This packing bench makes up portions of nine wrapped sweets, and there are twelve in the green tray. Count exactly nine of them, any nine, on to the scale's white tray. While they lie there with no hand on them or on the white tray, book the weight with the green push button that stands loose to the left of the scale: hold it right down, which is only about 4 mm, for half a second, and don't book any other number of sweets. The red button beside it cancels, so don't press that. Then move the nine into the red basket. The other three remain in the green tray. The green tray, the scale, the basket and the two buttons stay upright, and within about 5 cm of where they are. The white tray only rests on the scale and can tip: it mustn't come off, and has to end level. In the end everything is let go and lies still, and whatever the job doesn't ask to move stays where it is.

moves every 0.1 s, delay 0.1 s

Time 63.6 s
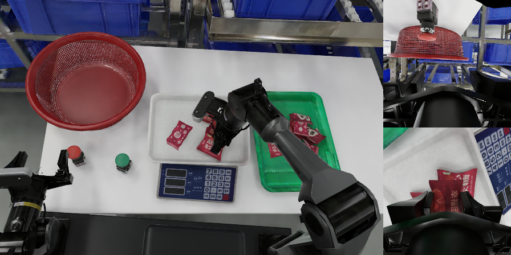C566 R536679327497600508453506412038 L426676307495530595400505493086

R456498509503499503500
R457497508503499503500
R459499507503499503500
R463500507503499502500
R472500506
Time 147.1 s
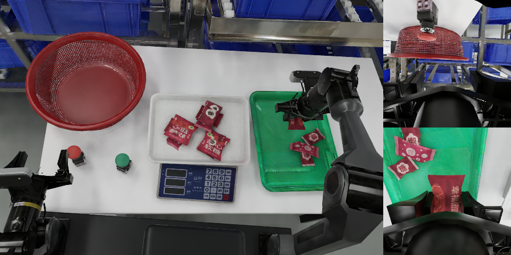C566 R591680342502600509400502499038 L426676307495530595400505493086

R461503486499510503500
R461503486499510503500
R461504486499511503500
R461504485499511503500
R461504485499510503500
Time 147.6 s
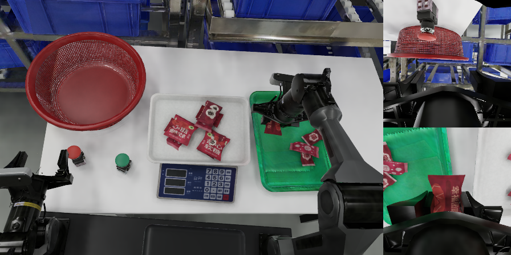C566 R574679337500600509401499512038 L426676307495530595400505493086

R461504485499510502500
R461505486499510502500
R461505486498511502500
R462506485498511502500
R463505485498510502500
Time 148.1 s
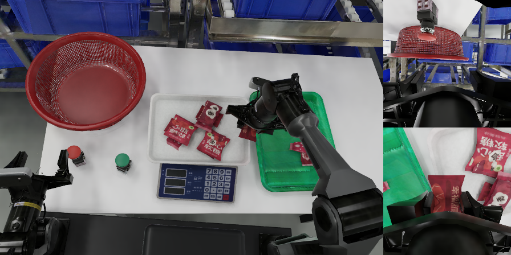C566 R556678331498600510404496526038 L426676307495530595400505493086

R463505485498510502500
R464506485498510502500
R467505487498509501500
R476505491498507500500
R483511494496505499500
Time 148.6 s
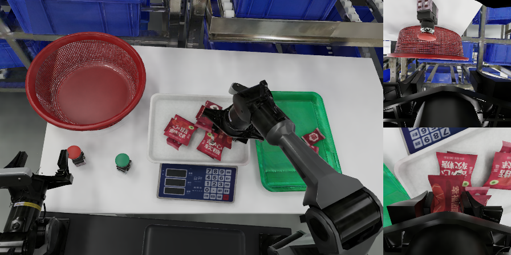C566 R540678326496599510408492538038 L426676307495530595400505493086

R489518497494504497500
R492522497494503496500
R493520497494503496500
R494517498495502497500
R497513499496501497500
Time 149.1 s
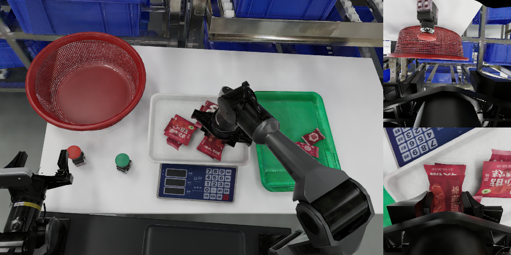C566 R534682325498600506410496544038 L426676307495530595400505493086

R500510499497500497500
R501509499498500498500
R502508499498500498500
R503508500498500498500
R503508500498500498500
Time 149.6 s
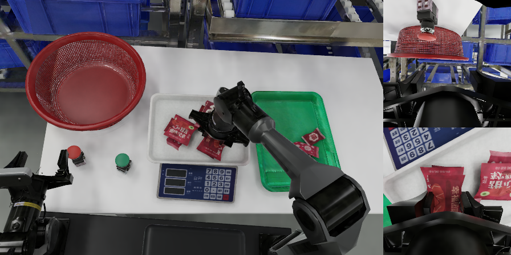C566 R534683325498600505410496544038 L426676307495530595400505493086

R503507500
R502507500498500498500
R502509500497500498500
R502510500497500498500
R501509500497500498500
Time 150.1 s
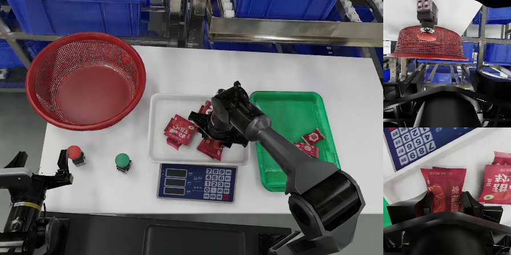C566 R534686324500600502410499544038 L426676307495530595400505493086

R501505500498500499520
R501501500499500499520
R500499501500500500511
hold
hold
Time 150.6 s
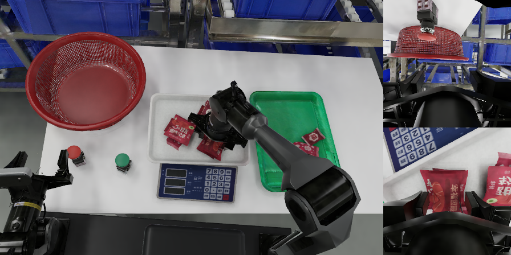C566 R534688325502600500410501544056 L426676307495530595400505493086

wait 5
R501485499505500503500 L505498501494503498487
R501470500509500506500 L511497501487505496487
R500471500509500506500 L510494502489505496494
R505472492510497506500 L512481505491506496486
R511474484511495506500 L516476508491507495487
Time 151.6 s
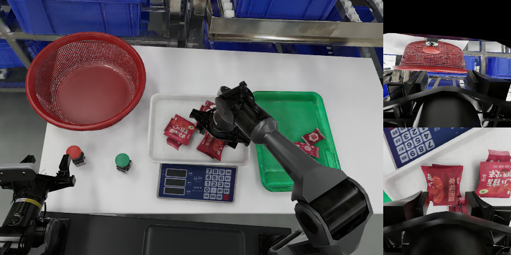C566 R534680324497600508410494544056 L428681306499546589400505496071

R514473478514493507500 L519475511488507494481
R514473478516492508500 L520477512486507494486
R513477479516491508500 L522479514485507495481
R512481480516491507500 L523481514485507496487
R511485481517491507500 L525484515484506496481
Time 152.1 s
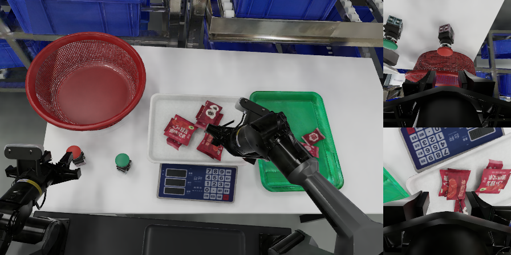C566 R542668311487596525408479532056 L436678308510569571401509506036

R511488482517491507500 L526486516484506497486
R510491483517491507500 L527489516484506498481
R509493484518491507500 L528491516484506499487
R508496486518492507500 L530494515483505500486
R506498488518492507500 L531496514483505500491
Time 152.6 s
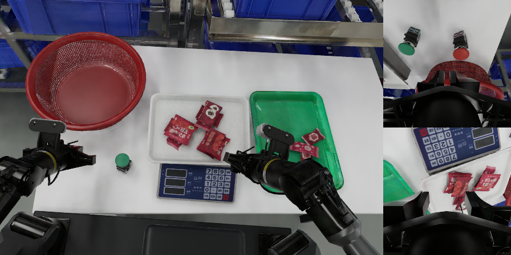C566 R548664301478589540407469518056 L445678312514585550401510511005

R505500490518492507500 L532499512482505501500
R504501491519492506500 L533501510482505502500
R502502494518493506500 L533503507483504503500
R499502497516494506500 L529502504486503503500
R497500501515494505500 L524500502489502502500
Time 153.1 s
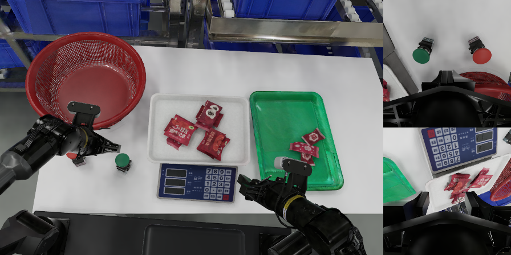C566 R554666291469577556408460503056 L457684316511597524402507517000

R495499504513495504500 L520498500491502502500
R494498507512496504500 L516497499492501501500
R493497508510496503500 L513495498494501501500
R492495509509497503500 L511493497495500501500
R492494509509497503500 L510492497496500500500
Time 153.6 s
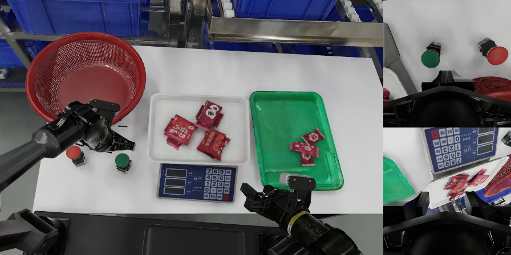C566 R556669288465570562409459495056 L464688317506599511402504520000

R492494509509497503500 L510492497496500500500
R492494509509497503500 L510492496496500500500
R491494509508497503500 L509491496496500500500
R491492509507497503500 L506489496497500500500
R490491510506498503500 L503487496
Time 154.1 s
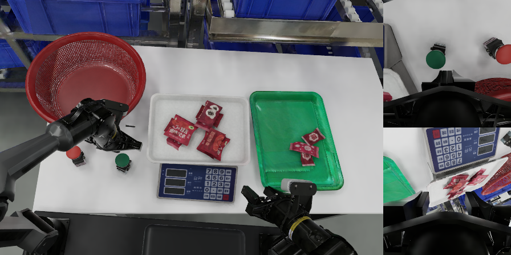C566 R556670288463567565410458491056 L467690318504600507402503522000

R490491511505498503500 L502486495
R490491511505498502500 L502486495
R490491511505498502500 L502486495
R491492510505498502500 L502487496
R493493508504499502500 L501490497
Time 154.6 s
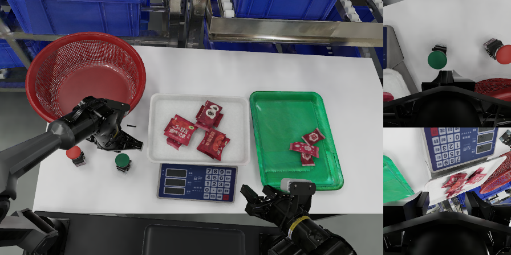C566 R556670289462565566410458489056 L467689317504600505402503522000

R495494505503499502500 L500494499
R497496503 L500498500
R499498501
hold
hold
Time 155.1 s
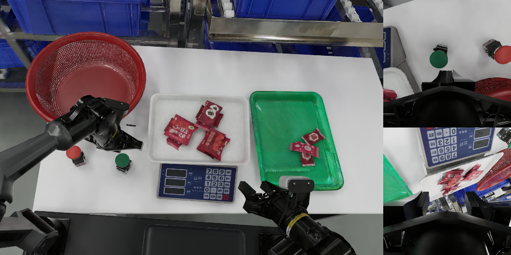C566 R554668290460563567411457487056 L468687317504600505402503522000

hold
L505504492498499501500
L510508486496499503500
L510509484495499503500
L506514487495500503500
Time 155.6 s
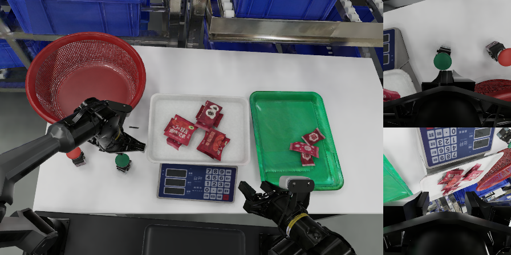C566 R554668290460563567411457487056 L470687315504600504402503521000

L502518491496500503500
L501519493497500503500
L500518495497500502500
L499517497
L498515498
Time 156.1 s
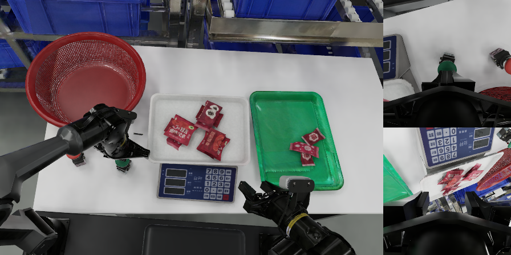C566 R554668290460563567411457487056 L471692312502600501402501520000

L498515497
L498515498
L498514498
L498512497
L498512497
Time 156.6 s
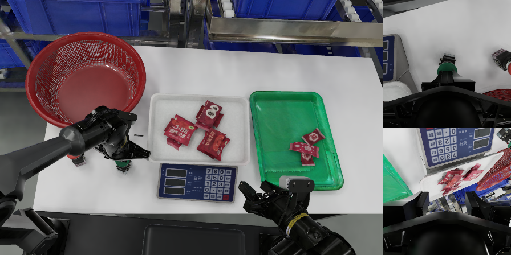C566 R554668290460563567411457487056 L471694312502600501402502520000

L498512497
L498512497
L498512497
L498510498
L498508498
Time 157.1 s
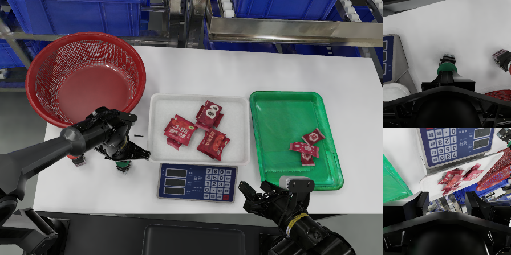C566 R554668290460562567411457487056 L472695312502600501402502520000

L498508498
L498508497
L498508497
L498508498
L498507498
L498508498
L498508497
L498508498
L498508498
L498508497
L500485499501501500514
L502463500503501499506
L513454504505503498507
L523451509507505497505
L530464513507506498516
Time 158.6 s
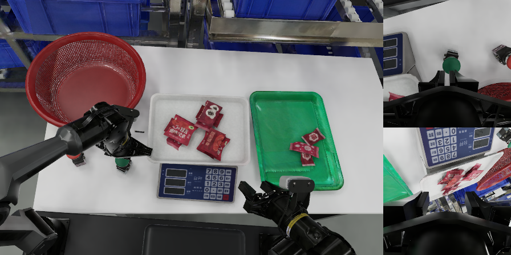C566 R554668290460562567411457487056 L476685313505600504403504523011

L533476514506507499512
L534487515506507500517
L534491516506507500512
L535491517506507500517
L536489518507507500513
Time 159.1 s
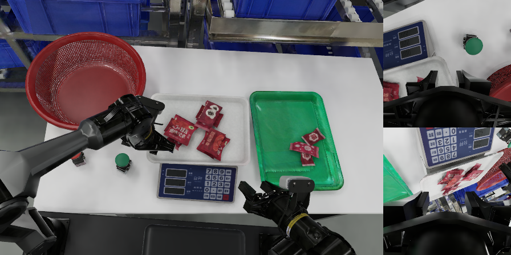C566 R554668290460562567411457487056 L492681317507599509406504533040

L537489518507508499518
L536488518507508499512
L529498516505506501511
L522506513503506504507
L512504509502504503500
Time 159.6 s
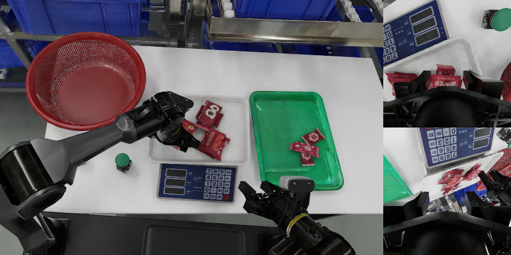C566 R554668290460562567411457487056 L506683322508599512409502541062

L504495506502503502500
L500487505503502500500
L500484505504501499500
L499484504504501499500
L499484504504501499500
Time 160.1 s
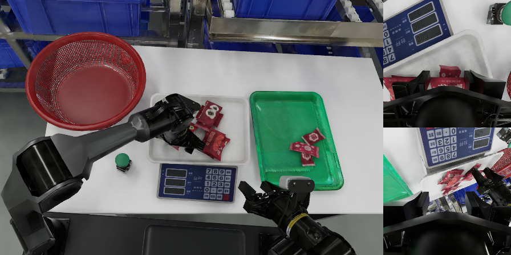C566 R554668290460562567411457487056 L508687323505599511409500542064

L499486503503501499500
L500496502503501499500
L500506501
L500514501
L500513501
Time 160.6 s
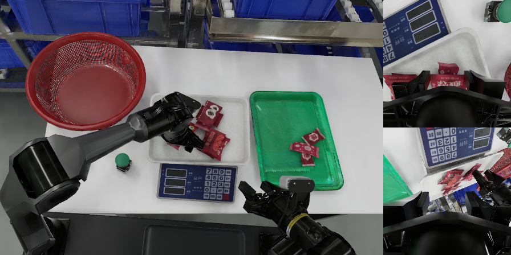C566 R554668290460562567411457487056 L508686324505599513410499543064

L501513501
L501514501
L501515501
L500516500
L500516500
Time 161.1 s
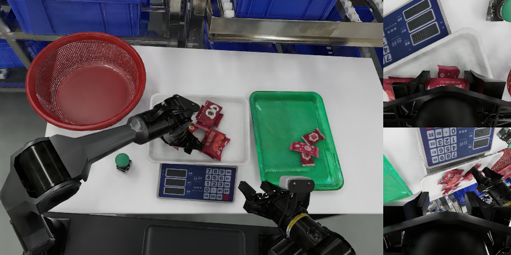C566 R554668290460562567411457487056 L508689324506599514410499544064

L500515500
L501513501
L500510501
L500508500
L500508500
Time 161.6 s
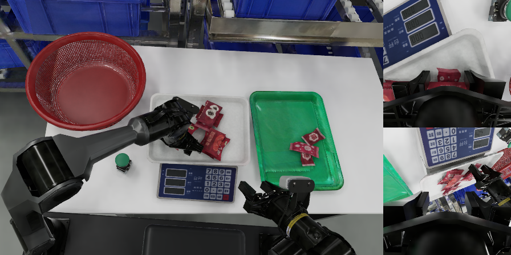C566 R554668290460562567411457487056 L508691324506599514410499544064

L500508500
L500508500
L499508500
L499507499
L499507499
L499507499
L499507499
L499507499
L499507499
L499507499
L499507499
L499507499
L499502499
L499497499
L499498499499499500460
L499498499499499500460
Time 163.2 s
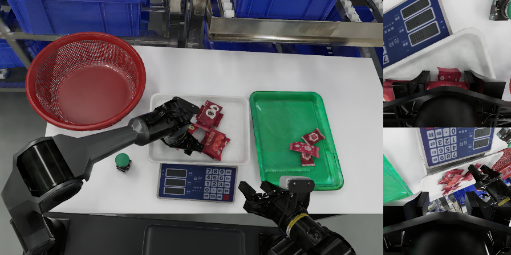C566 R554668290460562567411457487056 L508691324506599514410500544061

L498498500499500500460
L498498500499500500460
L498499499499500501462
L499499499499500501465
L499499499499500500466
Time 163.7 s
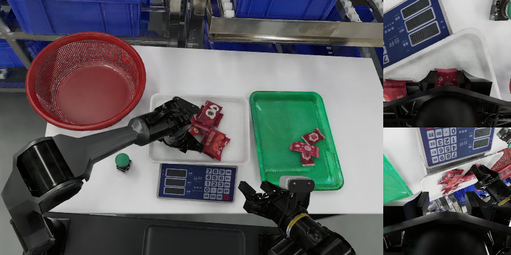C566 R554668290460562567411457487056 L508691324506599514410500544035

L500500500500500500467
L500500500500500500467
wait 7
L500494500
L500488500
L496482500
L495477501
L493473501
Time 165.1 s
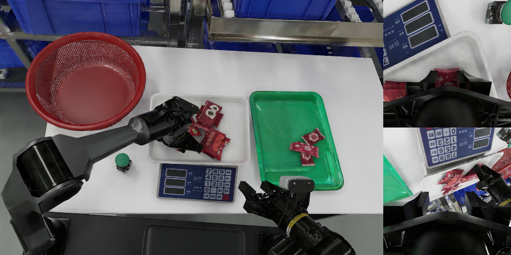C566 R554668290460562567411457487056 L507690323504599513410498544035

L490470501
L493477501
L497485502
L501491502
L503493502
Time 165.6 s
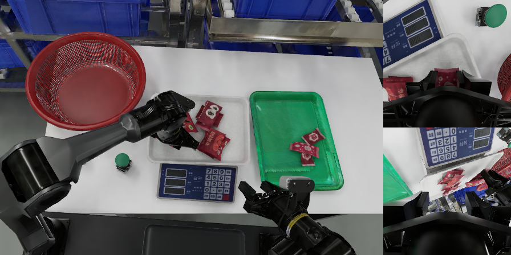C566 R554668290460562567411457487056 L503683323503599513410497544034

L503493502
L503493502
L502494502
L501495502
L501498501
hold
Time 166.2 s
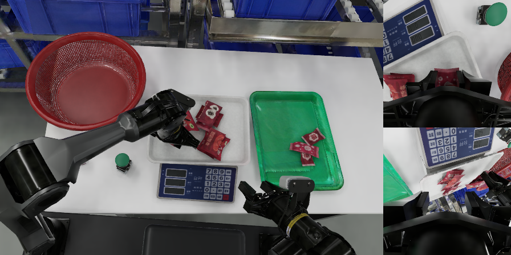C566 R554668290460562567411457487056 L504682323505599514410499544034

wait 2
L492492505501500499490
L483484510502500497490
L473484517503498498490
L467490520502497499490
L465499522501497500490
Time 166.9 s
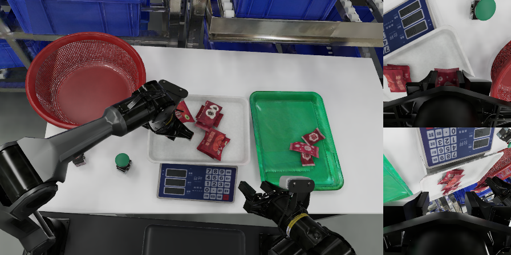C566 R554668290460562567411457487056 L499676328509598517410501543034

L466503523500497501490
L467504524500497501490
L468503525501497500490
L468503525501496500490
L469503525501496500490
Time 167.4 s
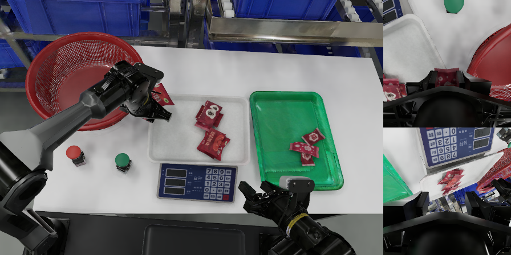C566 R554668290460562567411457487056 L485675339507598518407500537034

L469503525501497500490
L470503526501497500490
L470503528502497499490
L471504529501496499490
L471505529501496500490
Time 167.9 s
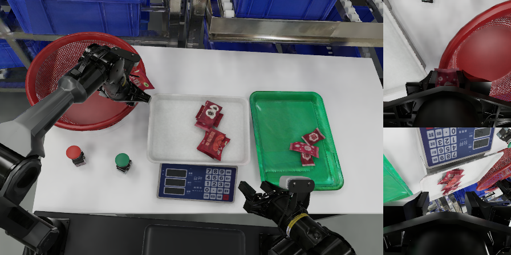C566 R554668290460562567411457487056 L469674351507598520405500531034

L471505529501497500490
L470505528501497500490
L469504527501497499490
L470505527501496499490
L470507527500496499490
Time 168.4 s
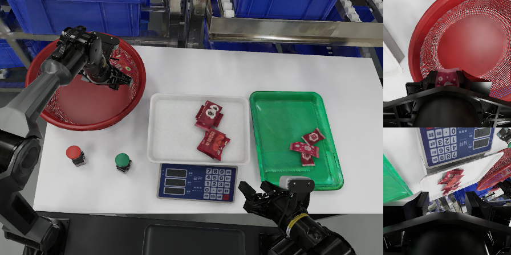C566 R554668290460562567411457487056 L458675361506597522404500526034

L472513526500496500490
L473518525499497500490
L479526521498498500490
L483532519498498499490
L490537514498499499490
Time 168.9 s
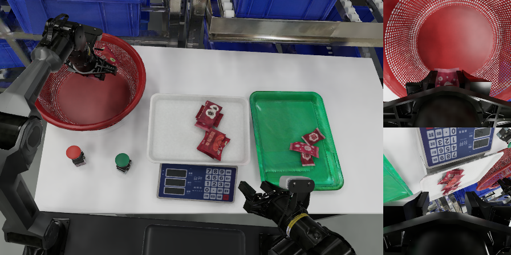C566 R554668290460562567411457487056 L446682371504598520402499521034

L495540511498499499490
L499539507498500499490
L501536504498500499490
L502530502498500499490
L502518501
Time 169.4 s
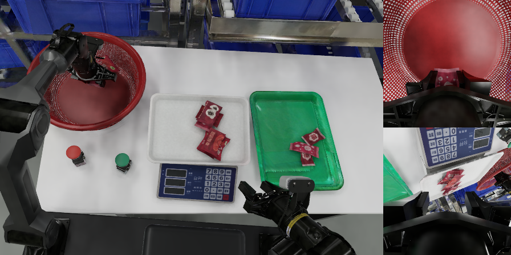C566 R554668290460562567411457487056 L444697374504599516402500521034

L502515501
L502514500499499499490
L502515500
L502514499
L502512500
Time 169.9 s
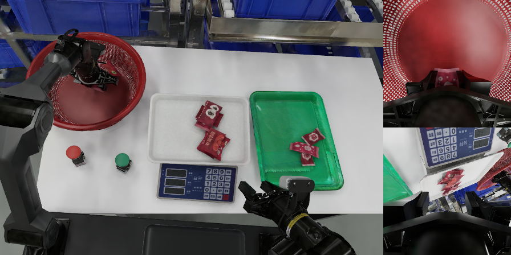C566 R554668290460562567411457487056 L444702374503599515402500521034

L502511500499499499490
L502511500
L502511499
L502507500500499499516
L502504499500499499516
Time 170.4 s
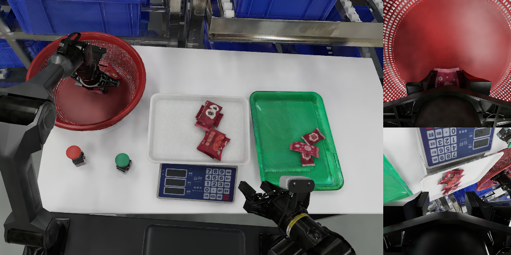C566 R554668290460562567411457487056 L444706375503599514402500521035

L502503499500499499512
L502503499
L502502499
L502503498
L501503498
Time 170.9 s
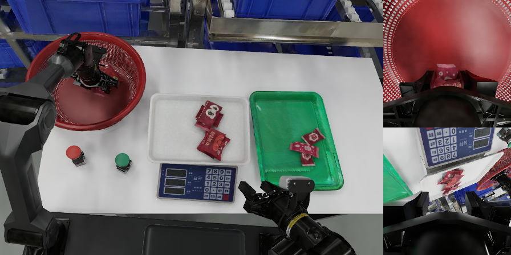C566 R554668290460562567411457487056 L444707375504599514402501520048

L501502499
hold
hold
hold
L500477499502500500500
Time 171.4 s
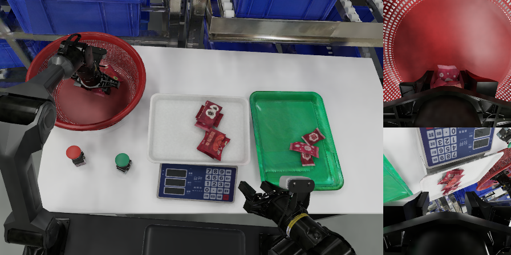C566 R554668290460562567411457487056 L444707374504599514402501520048

L500454499504500500500
L501434498506501500500
L502424498508501500500
L513433492507501499500
L523445486506502499500
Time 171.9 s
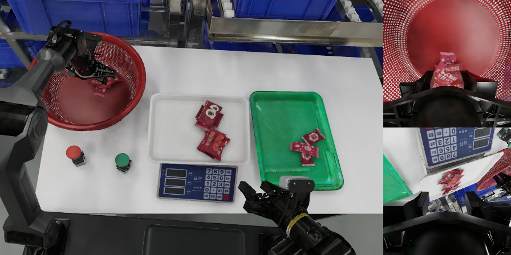C566 R554668290460562567411457487056 L444689374505598520402501519048

L534466482504503500506
L538480481503504500506
L538492480502504500505
L537497480501504500500
L536497483502504501500
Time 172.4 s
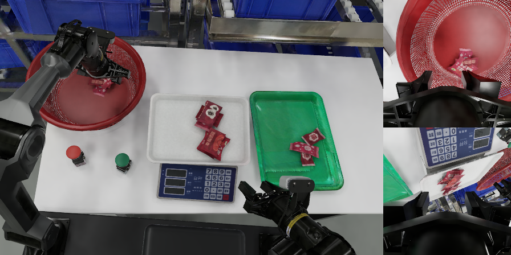C566 R554668290460562567411457487056 L458678366508597523403503523055

L537496484503503501500
L537496485504503501506
L537497485504503500506
L536497485504504500505
L536497484503504500500
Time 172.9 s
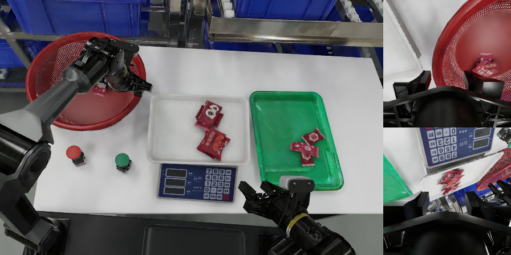C566 R554668290460562567411457487056 L475677356510597524404503527063

L537497484503504500500
L537497485504504501500
L537497485504504501506
L537498485504503500506
L537498485504503500505
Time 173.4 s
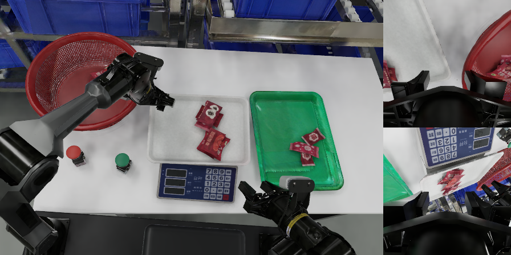C566 R554668290460562567411457487056 L489677348512596525405503531068

L537498486504504500500
L538498487504504500500
L539498488504504500500
L539499488504504501505
L538500487504504501505
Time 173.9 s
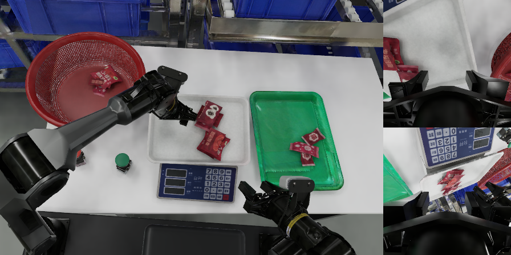C566 R554668290460562567411457487056 L505677339515595526406505535072

L537500486503504501506
L536500486503503501500
L536499486503503501500
L537499485504504502500
L537498485504504502505
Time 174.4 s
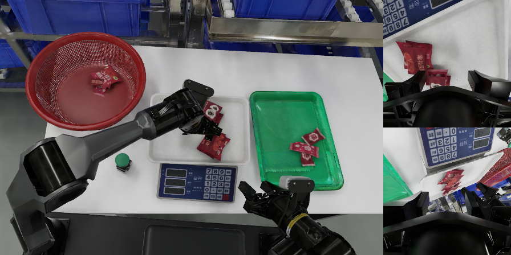C566 R554668290460562567411457487056 L521678331517595527408505539079

L537498485504504501505
L532505488503503503500
L526512492502503504500
L515510497502502504500
L506504501503501503500
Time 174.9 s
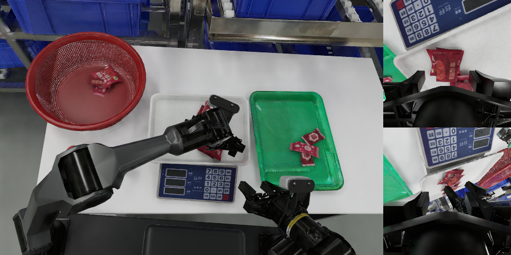C566 R554668290460562567411457487056 L535682323516595526410504543084

L501497504503501502500
L500493505504501501500
L499493505504501501500
L499494504504501501500
L499493504504501501500
